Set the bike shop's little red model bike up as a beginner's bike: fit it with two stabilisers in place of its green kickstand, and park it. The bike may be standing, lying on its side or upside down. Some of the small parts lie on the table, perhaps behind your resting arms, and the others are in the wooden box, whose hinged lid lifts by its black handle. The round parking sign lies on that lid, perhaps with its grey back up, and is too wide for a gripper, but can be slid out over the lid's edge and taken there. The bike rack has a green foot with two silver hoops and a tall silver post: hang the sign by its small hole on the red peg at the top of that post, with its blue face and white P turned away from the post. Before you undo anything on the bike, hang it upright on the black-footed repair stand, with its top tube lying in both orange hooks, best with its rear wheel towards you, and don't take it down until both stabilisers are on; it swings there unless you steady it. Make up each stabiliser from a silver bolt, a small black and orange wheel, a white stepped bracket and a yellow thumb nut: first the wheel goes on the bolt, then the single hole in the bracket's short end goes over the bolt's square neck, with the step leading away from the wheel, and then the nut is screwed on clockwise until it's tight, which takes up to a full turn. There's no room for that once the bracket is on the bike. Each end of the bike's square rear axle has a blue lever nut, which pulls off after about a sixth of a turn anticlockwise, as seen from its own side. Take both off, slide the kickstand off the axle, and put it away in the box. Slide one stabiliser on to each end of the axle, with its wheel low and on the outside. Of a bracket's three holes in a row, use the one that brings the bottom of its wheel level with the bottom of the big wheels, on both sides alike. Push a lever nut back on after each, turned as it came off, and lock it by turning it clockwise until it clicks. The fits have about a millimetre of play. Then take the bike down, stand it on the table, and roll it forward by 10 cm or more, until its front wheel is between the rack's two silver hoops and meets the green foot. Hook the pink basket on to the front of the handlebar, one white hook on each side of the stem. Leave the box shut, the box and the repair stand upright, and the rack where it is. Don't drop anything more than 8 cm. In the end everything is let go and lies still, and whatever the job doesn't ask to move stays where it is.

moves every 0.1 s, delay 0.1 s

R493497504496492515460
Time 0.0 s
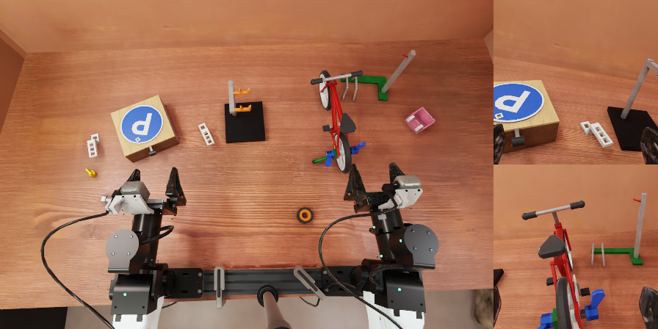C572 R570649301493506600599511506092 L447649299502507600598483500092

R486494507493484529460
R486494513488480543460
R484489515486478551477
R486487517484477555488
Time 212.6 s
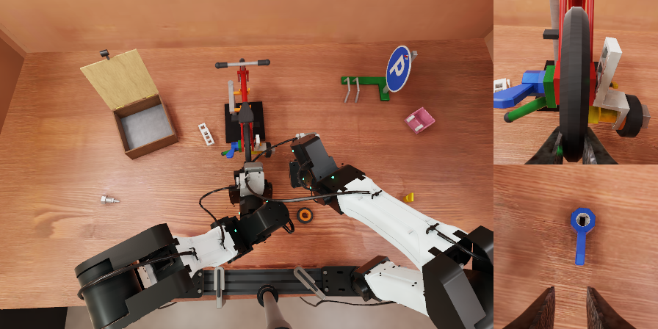C572 R537684312494588547599502511023 L500669310493526596600500507015

R501488512504506500500
R501488512504504499500
R501488512504503499500
R501488512504503498500
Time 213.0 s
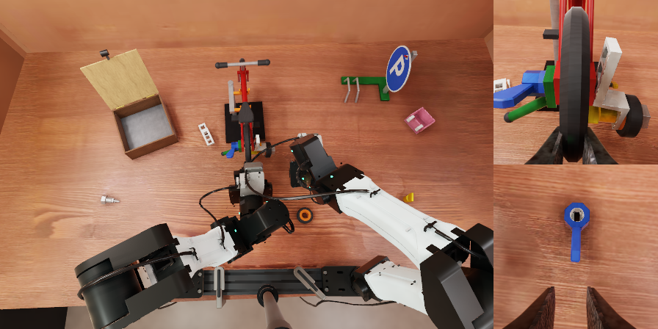C572 R537684312494588547600502508023 L500669310493526596600500507015

R501490510504503499500
R502495505502502499500
R501499502
hold
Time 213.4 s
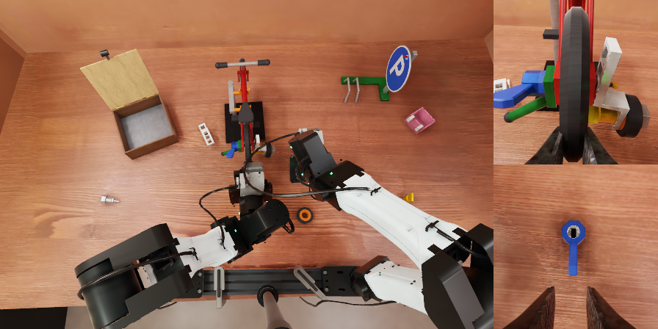C572 R537682315496587550600501506023 L500669310493526596600500507015

hold
hold
hold
R502506505
R505512510500501501500
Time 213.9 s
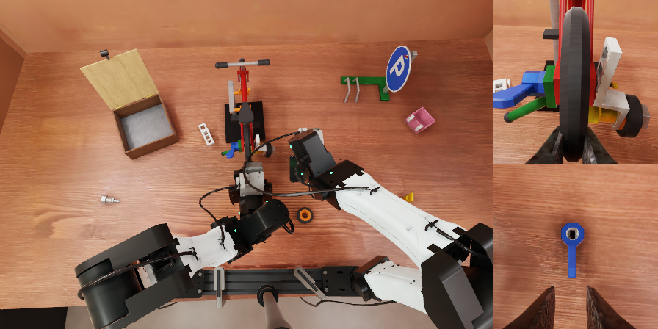C572 R537682315497587550600501506023 L500669310493526596600500507015

R504518514
R503520514501500500500
R501519509
R500517506
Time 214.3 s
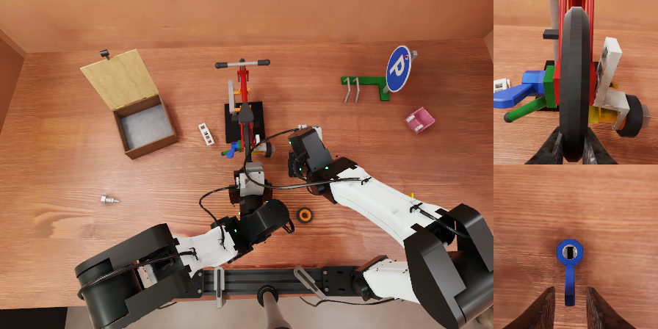C572 R537687320497586551600501503023 L500669310493526596600500507015

R501516503
R502517501498498499500
R503513499
R504508498
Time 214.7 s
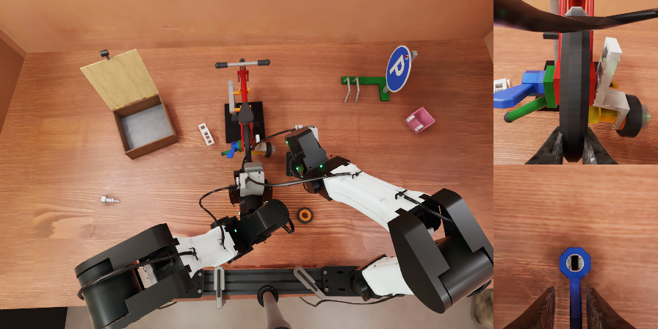C572 R536691321498586551600501504023 L500669310493526596600500507015

R503504499
R503504499
R503504499
R503504499
R503505497
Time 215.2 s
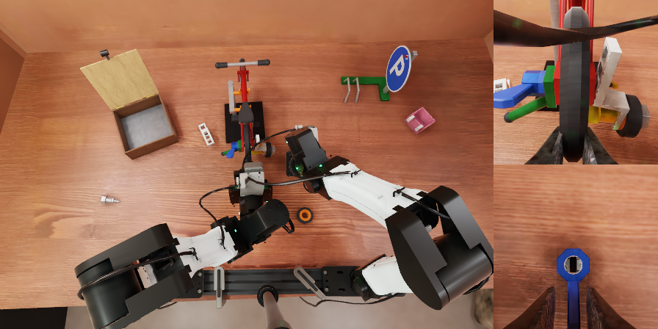C572 R537691322498586551600501504023 L500669310493526596600500507015

R501505496
R501505495
R501505495
R502504496
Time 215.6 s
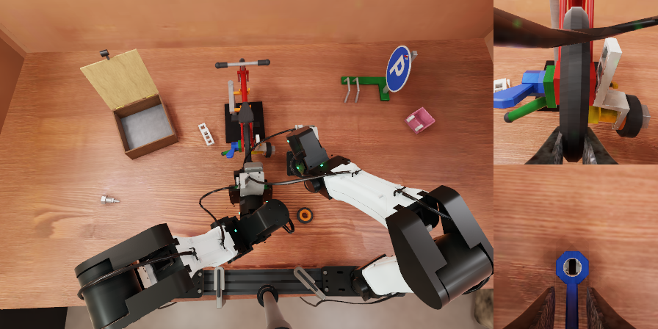C572 R537691322497586551600501505023 L500669310493526596600500507015

R501503497
R501501499
hold
hold
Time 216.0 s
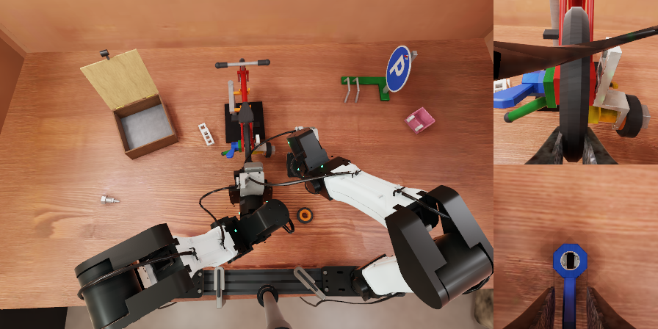C572 R537692321497587550600500505023 L500669310493526596600500507015

hold
R500500500500501500478
R500500500500501500478
R500500500500501500494
R500500500500500500495
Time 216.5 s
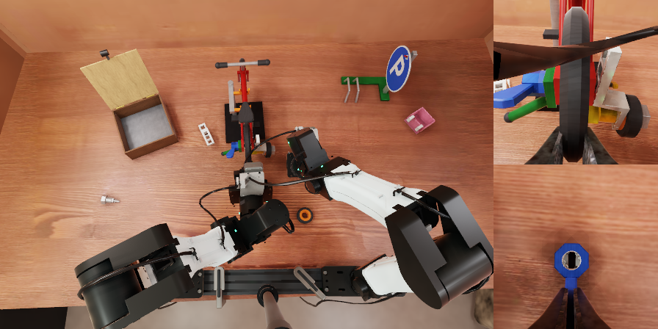C572 R537692321497587550600500505006 L500669310493526596600500507015

R498482504502501502495
R495465508504502503495
R483451510498502520495
R468440517495503537495
R465440524492506550495
R466448523487507555495
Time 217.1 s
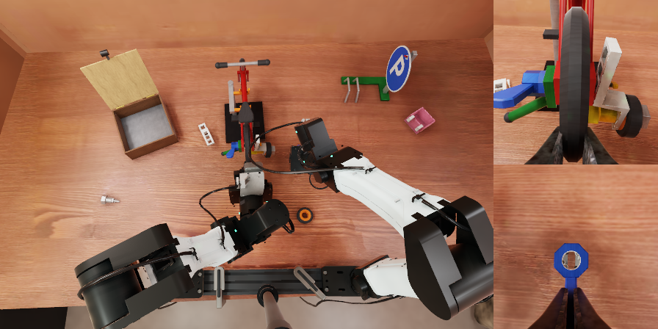C572 R535682323480588543597522499006 L500669310493526596600500507015

R472450519486509557495
R473447517486510558495
R474450506485513558495
R475452497483515558495
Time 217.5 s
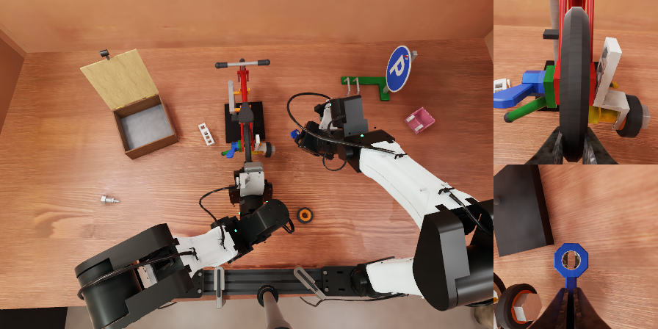C572 R532673329446575539575563482006 L500669310493526596600500507015

R476461480477514556495
R478468465471511554495
R474469457474505548495
R471472452476500543495
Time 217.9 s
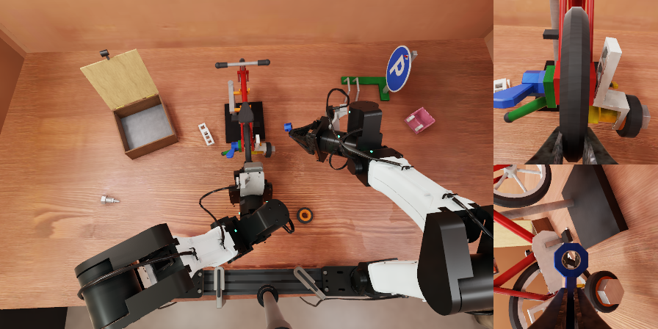C572 R526663326419538544522590463007 L500669310493526596600500507015

R471488463481498528495
R471503475484498515495
R476511488490498506495
R482517494494499503495
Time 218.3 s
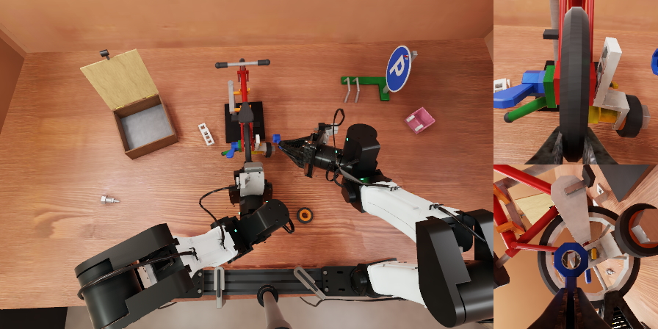C572 R518660318411524539503589454007 L500669310493526596600500507015

R490513498496500501495
R495507498497500500495
R497500499
R497499499
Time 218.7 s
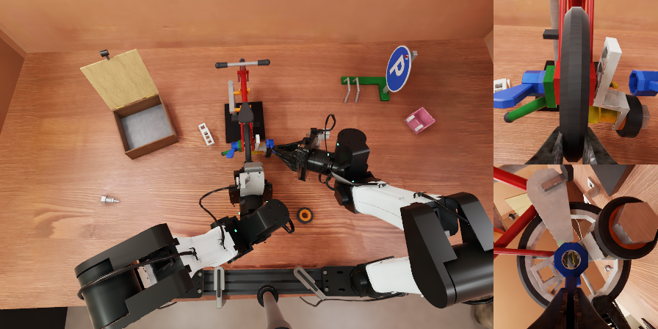C572 R516664317410524538503587450007 L500669310493526596600500507015

R497499499
R497499499
R498499500
hold
hold
